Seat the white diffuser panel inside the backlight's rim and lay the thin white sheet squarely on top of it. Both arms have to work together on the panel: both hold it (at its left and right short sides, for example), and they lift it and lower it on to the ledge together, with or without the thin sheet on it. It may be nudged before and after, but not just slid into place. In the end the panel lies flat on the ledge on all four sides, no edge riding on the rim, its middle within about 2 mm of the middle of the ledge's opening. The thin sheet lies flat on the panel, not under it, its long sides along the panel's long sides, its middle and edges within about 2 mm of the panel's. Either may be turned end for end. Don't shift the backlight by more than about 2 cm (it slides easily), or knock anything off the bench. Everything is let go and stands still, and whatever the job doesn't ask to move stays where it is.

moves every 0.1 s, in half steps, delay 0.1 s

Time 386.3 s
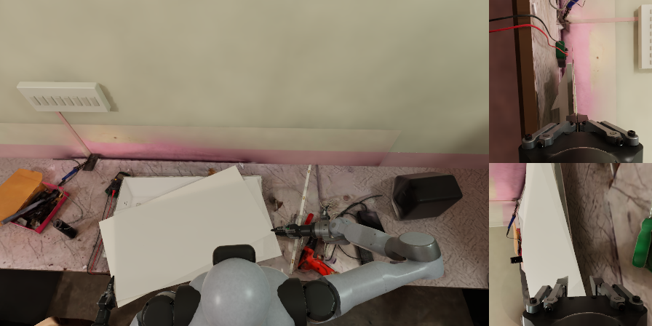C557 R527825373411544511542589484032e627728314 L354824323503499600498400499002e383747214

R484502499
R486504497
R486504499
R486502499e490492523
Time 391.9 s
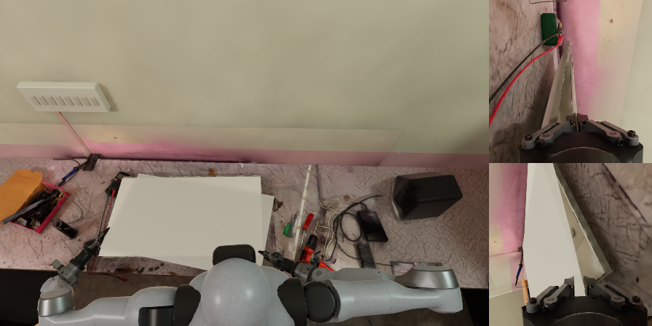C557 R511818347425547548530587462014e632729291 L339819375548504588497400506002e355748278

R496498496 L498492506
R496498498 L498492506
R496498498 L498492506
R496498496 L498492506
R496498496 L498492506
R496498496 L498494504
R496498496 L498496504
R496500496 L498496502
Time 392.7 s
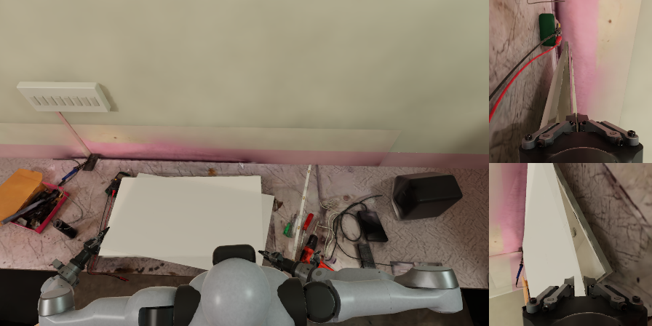C557 R511817347425546548530588462014e632729291 L339818376548503588497400506003e356748278

R496500496
R496500496
R496500496
R496500496
R498510498 L500502500
R498518500500498502490 L500504500500500502498
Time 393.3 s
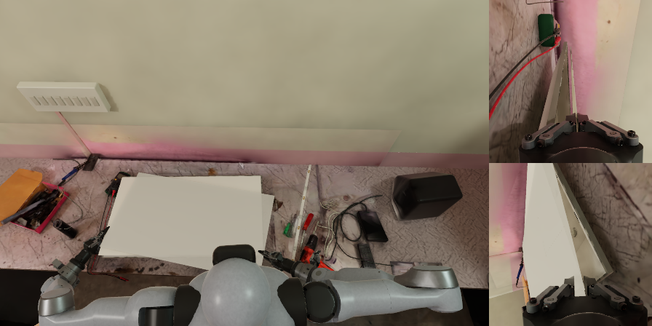C557 R511818347425546548530588462014e631728294 L339818376547503588497400505003e356748278

R500526498 L502508498
R502528498500496502490 L502512498500500504498
R504518498 L506510498
R506510496 L508508499
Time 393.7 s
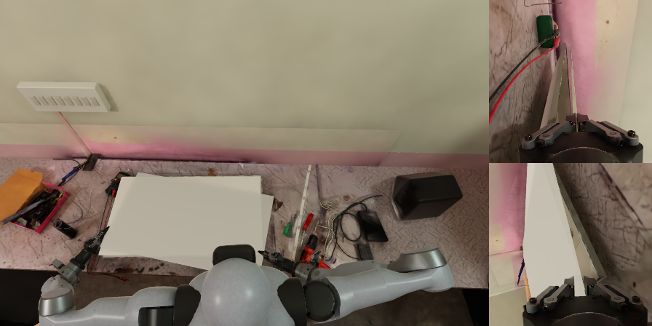C557 R512821348424544547529589464014e630728304 L339818376547503588499400504003e356748278

R506504496 L508506497
R506504496 L508506497
R502496496496500498490 L504508496494500498498
R500490496494500498490 L502510496494500498498
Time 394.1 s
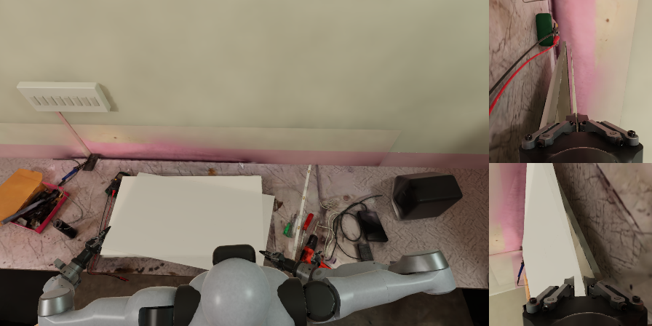C557 R513821348424545547529588463014e631728300 L340818377547503588498400505002e355747278

R498488498 L500508496494500498498
R498488500496500498490 L500508498494500498498
R498490500e505508452 L500508498
R498494502 L498506500
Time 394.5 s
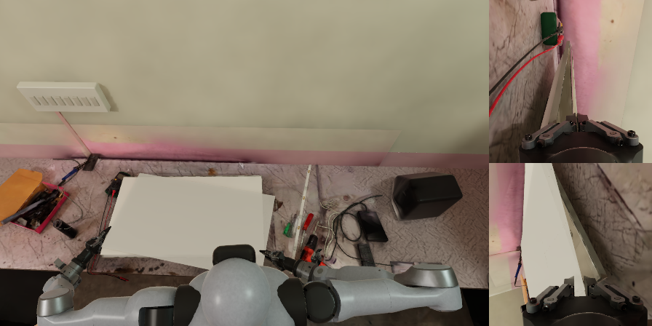C557 R513819348425547546530587461015e632728291 L340819377547505588497400507002e355747277

R498498504 L498506502
R498500504 L500506504
R500500506 L500504506
R500500504 L502504504
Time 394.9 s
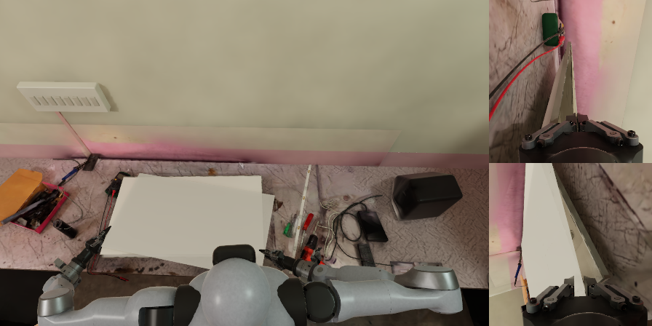C557 R513819349424547546530587461015e632729291 L340819377547505588497400507002e355747278

L500504500
L500506498
L500504498
L500504498
L500504498
L500504498
L500506498
L500504498
L500504498
L500504498
L500504498
L500504498
R498506498 L498504494
R496512494 L497502492500502502498
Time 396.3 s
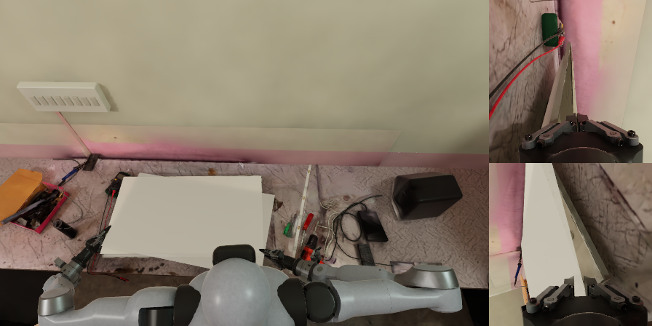C557 R512819349424547546530587461015e632728294 L340819378547505588497400507002e355747278

R497514490502500502490 L499502490
R497516488 L499504490502500502498
R503514490 L503506492
R506508494 L506508494
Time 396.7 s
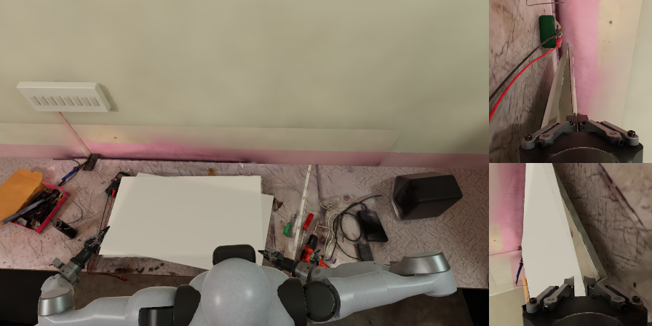C557 R511821348424545546529588462014e631728300 L339819376547505588499400506002e355747278

R508506497 L510506497
R508504497 L508504497
R504500496 L506506496496500500499
R502494498496500500490 L504506496
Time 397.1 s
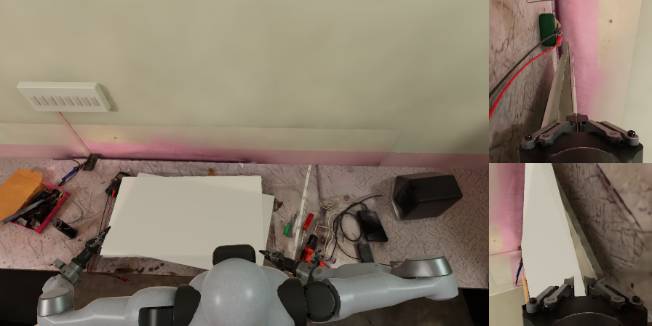C557 R513821348424545546529588462014e631728297 L340819377547505588498400506002e355747278

R500492498494500498490 L502506496496502498499
R500490498 L500508498494502498499
R500490498496500500490 L500508498
R500494500 L502506500
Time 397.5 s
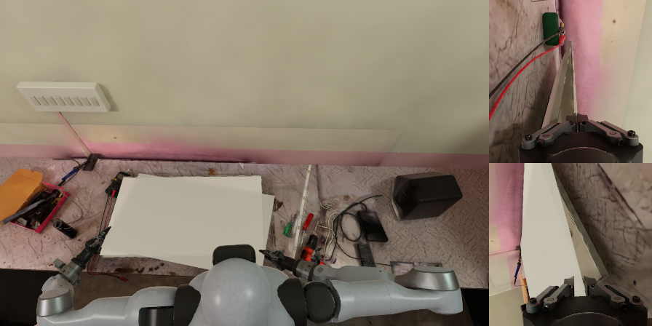C557 R513819348424548544530586459015e632729289 L340819376547506588497400509002e355746277

L502504498
L502504498
L502504500
L502504500
L502504498
L502504498
L502504498
L502504498
L502504498
L502504500
L502504500
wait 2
L502506498
L502510500
R500500502 L502508502
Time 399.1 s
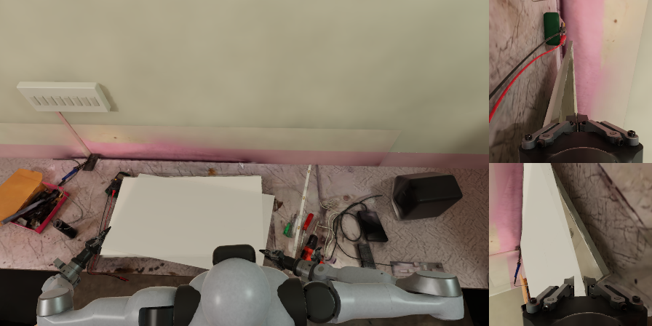C557 R513818348424548544530586459015e632729287 L340820377547506588497400509002e355747278

R500500504 L500506504
R500500506 L500506504
R499500508 L500506504
R500500506 L500506500
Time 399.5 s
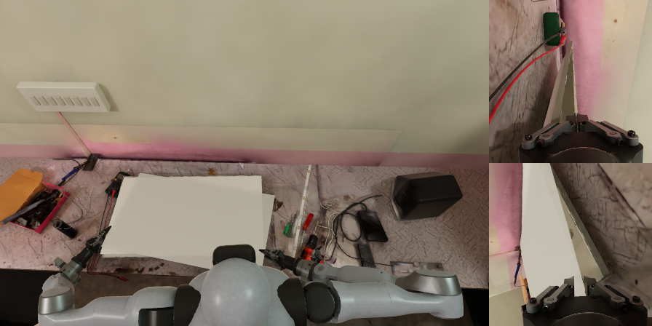C557 R512818349424548544530586459015e632729288 L340820378547506588497400509002e355747279

L500506498
L502506498
L502506498
L502506498
L500506498
L500506498
L502506498
L502506498
L500506498
L500506498
L500506498
L502506498
R500502500 L498502498496498500514
R500506500502500498490 L496500498494498502509
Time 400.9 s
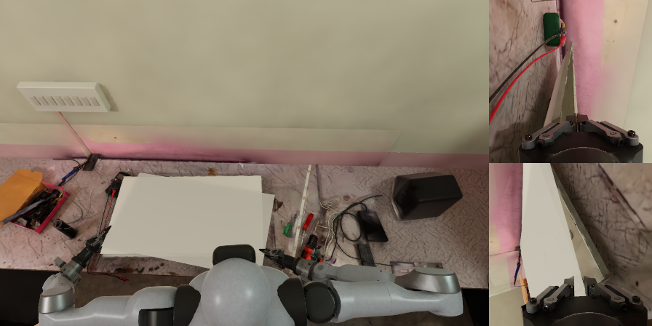C557 R512818349424548544530586459015e632729290 L340820378547507588497400509004e355746279

R500510498 L490500497490496503505
R502512496502500500490 L484502499488494505500
R502514494 L484500499488494505500
R502516494 L484500501488494505500
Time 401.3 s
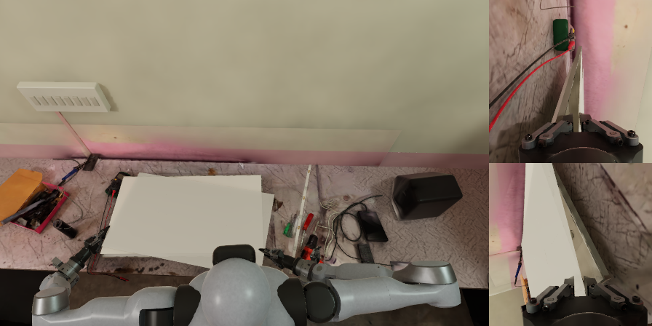C557 R512820349424546546530587462014e631728296 L337821377543517589500402518010e354740277

R502516494500500500490 L482496501490496505500
R502516494 L480494501490496505500
R502512494500500498490 L480492501490496505500
R502508494 L484486501494498504500
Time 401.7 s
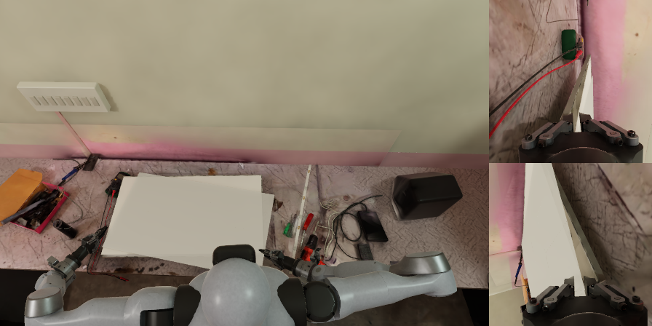C557 R512821349424546546530588463014e630728301 L333821378539526588504404526010e354735275

R500508494 L488486501496498500500
R500508496 L490490499496498500500
R500506496 L490492497496500500500
R502506494 L488490499496500500500
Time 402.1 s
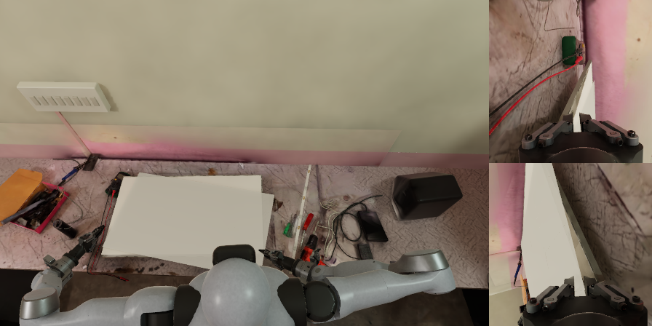C557 R512822349424546546531588463014e630728303 L331819378537528588505404529010e353731274

R502506494 L488490499494500500500
R502506494 L490490499
R502506494 L494494500
R502506494
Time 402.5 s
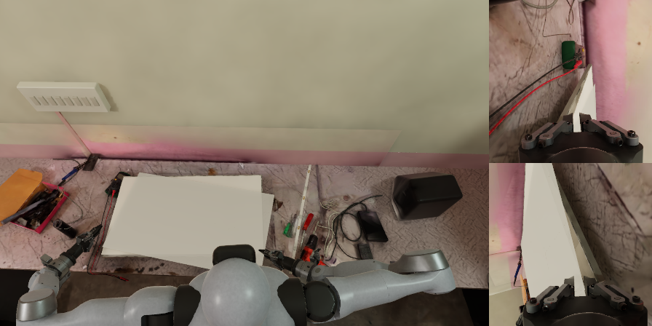C557 R512822349424546546531588463014e630728303 L330818378535531588506405530010e353729273

R502506496
R502506496
R500504496
R500504498
R500504498
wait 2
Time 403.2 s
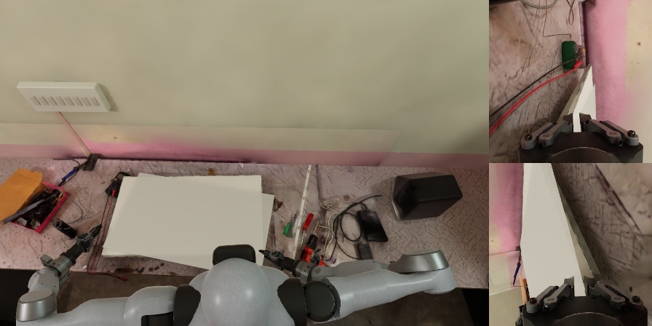C557 R512822349424546546531588463014e630728303 L330818378535531588506405530010e354727272

hold
R502500498500500500514 L501484478499502514540
R502498498500500500509 L501470458498504528540
R508494499502500500506 L501464448496506534540
R514492495 L513472449494508532540
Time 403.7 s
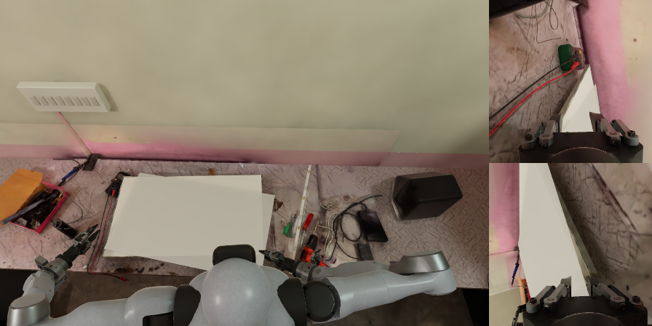C557 R513823348424547546531587462023e631728297 L329812371531538587523408531052e355718267

R523492491 L515474449494508530538
R529494490 L516478447494508530524
R539496491 L518482445494510532509
R546496495 L520484445494510532500
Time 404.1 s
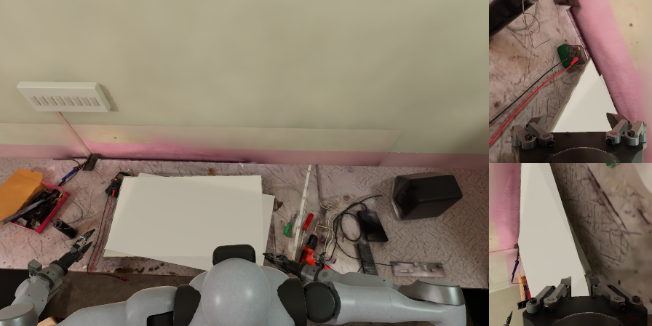C557 R519822344424547545531587462022e632730279 L331807360526548584546418533089e359704259

R540498529508502501500 L520486445492510530500
R534500560514498501500 L522490445490512529500
R519498547512496501500 L516496465493508518500
R513502549510498501500 L516498473495508512500
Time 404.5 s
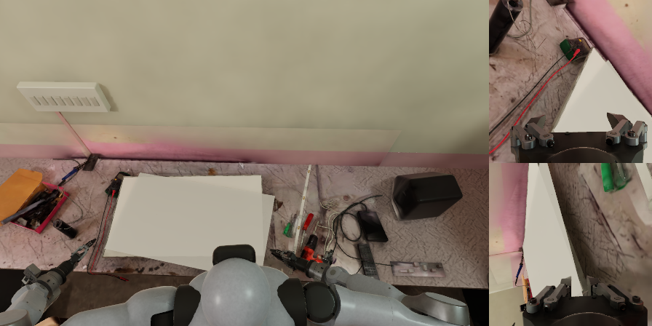C557 R526823351423544547531589468022e631731275 L335804351521556580563430533089e364692255

R508500563512496501500 L514500469495510518500
R513502575516494499500 L512498463493508520500
R513502573516496501500 L519500459491510519500
R514506569514496499500 L519502457491512519500
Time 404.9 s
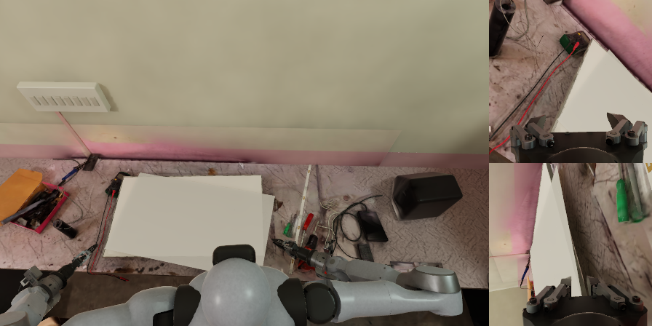C557 R528822365422538550530593477022e631728294 L338803344518562576574441531089e368686253

R512508559512494499500 L517502461493510518500
R507502539508496499500 L512504477495506510500
R506500534508498499500 L511506481495504508500
R504498534508498503500 L509504479495506510500
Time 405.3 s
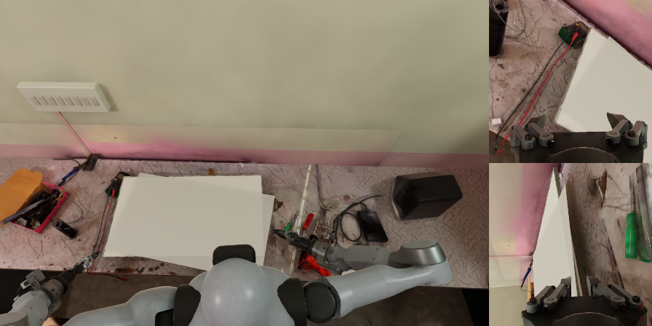C557 R530824374421536550531593483022e628726309 L340803339515566574581449529089e372681253

R506498536508498501500 L512504477493506508500e511480513
R504500528506498500500 L507504482496504506500e507484512
R500496524506498500500 L507504486496504506500
R501496520 L507502488496504504500
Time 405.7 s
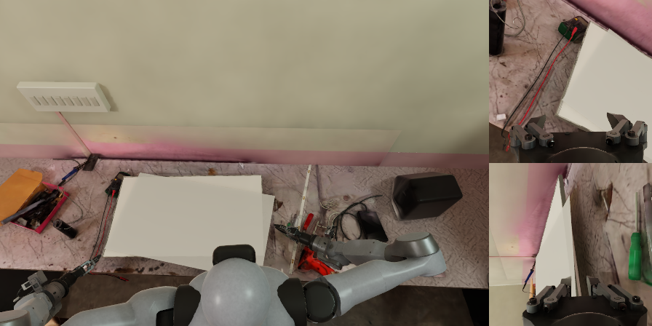C557 R531825379420534550532594487022e627726315 L342803336514569571584454528089e373678254

R501494516504500502500 L505502490498504504500
R501494514 L505502492
R501498514504498500500 L505504490498502504500
R499496514 L505504490
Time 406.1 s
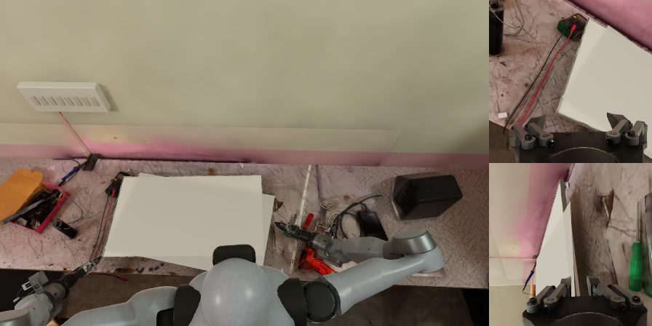C557 R531825382420533550531594489022e626726317 L342803335513569571586456527089e374677254

R499494512 L505502490498502504500
R497494508 L503504492
R498494506 L502504494
R498494504 L502504496
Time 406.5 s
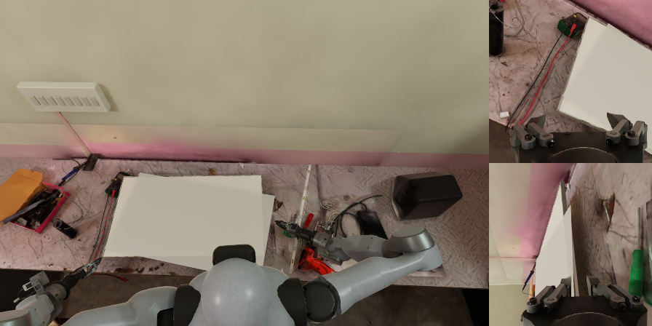C557 R531825383420533550532594489022e625726318 L343803334513570570587458526089e375676254

R498494502 L500504496
R496494502 L500504496
R496494502 L500504496
R496492502 L500504496
R496492502 L500504496
R496492502
R498492502
R498494502
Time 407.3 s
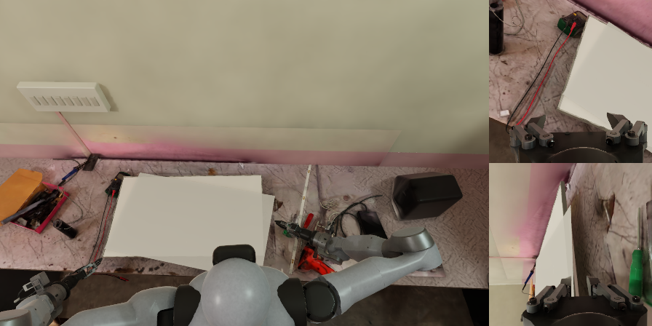C557 R531825383420533550532594489022e625726318 L343803334513570570587458526089e375676254

R498496502
R498496502
R498496502
R498496502
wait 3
R489500513502500500509
R482502525502500500509
R487502519500500500506
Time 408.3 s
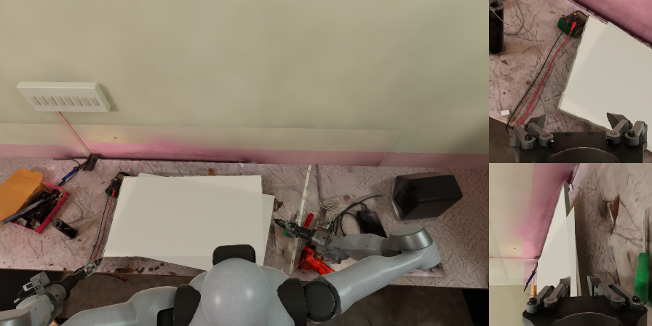C557 R529824386419531550531595491030e624726320 L343803334513570570587458526089e375676254

R491504513
R489504513
R487502513
R493502508e502512496
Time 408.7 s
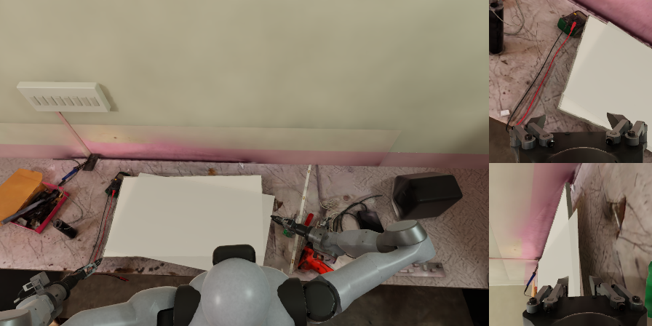C557 R527824389419531550531595490031e623727324 L343803334513570570587458526089e375676254

R494504504e505514492
R494502506
R492502505
R492502505
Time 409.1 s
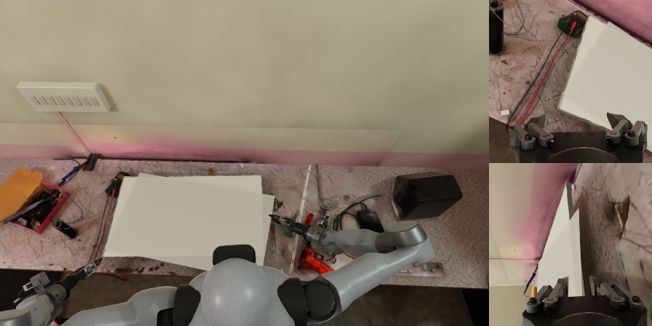C557 R525824390419531550531595491031e623728324 L343803334513570570587458526089e375676254

R492504505
R494502504
hold
hold
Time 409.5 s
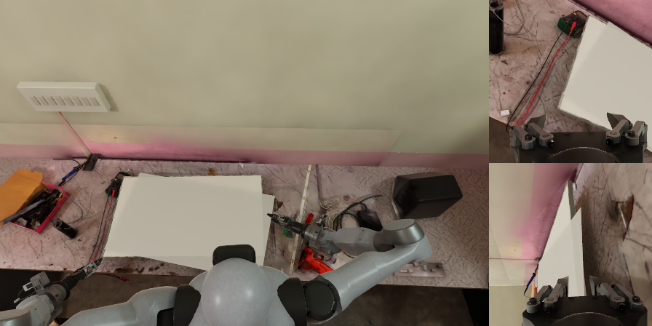C557 R523824391419532550531595491031e622729325 L343803334513570570587458526089e375676254

hold
hold
hold
hold
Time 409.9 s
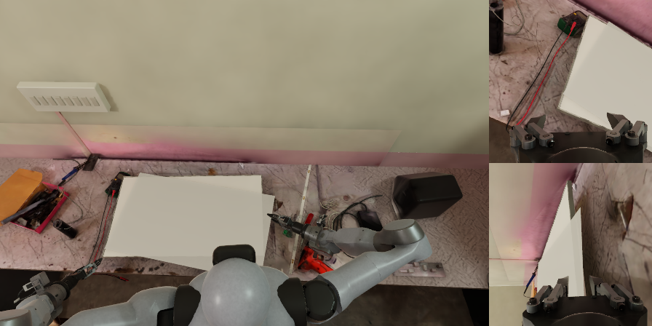C557 R523824391420532550531595490031e622729325 L343803334513570570587458526089e375676254

hold
hold
hold
R500500500500500500469
R500500500500500500469
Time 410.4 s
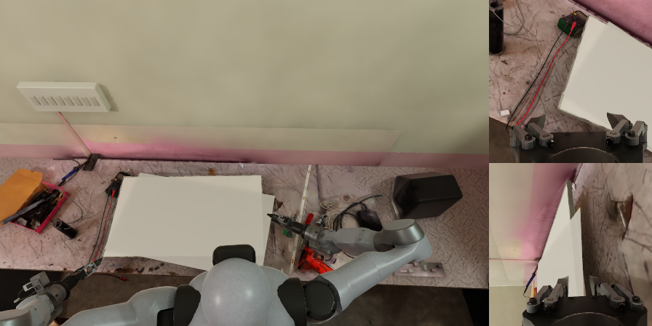C557 R523824391420532550531595490019e622729325 L343803334513570570587458526089e375676254

R500500500500500500481
R500500500500500500491
R500500500500500500491
R500500500500500500491
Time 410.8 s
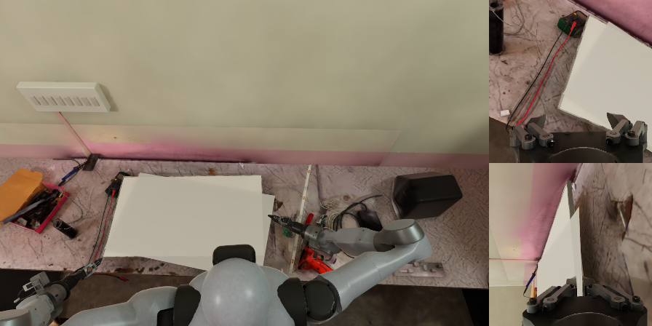C557 R523825391420532550531595490009e622728325 L343803334513570570587458526089e375676254

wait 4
R500488506
R497476512500498500491
R492478534502492500491
R489488549502488500491
R488494563502488500491e480510537
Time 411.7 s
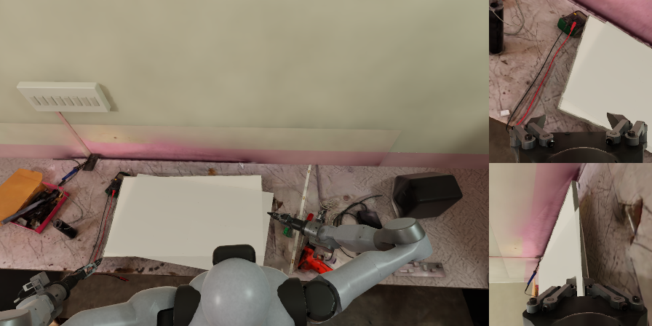C557 R522822396417532546532594491009e620728328 L343803334513570570587458526089e375676254

R488496565502488500491e478514537
R488500559502488500491
R489498551502490500491
R493500542502492498491
